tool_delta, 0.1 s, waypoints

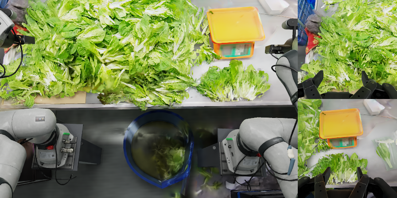R 530 838 479, 0 91 40, 100 1 -3, 66. L -523 814 515, 3 89 45, 100 -1 -5, 89. Camera 1193, 0 95 31, 100 0 0

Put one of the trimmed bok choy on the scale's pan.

R463486571499475498486
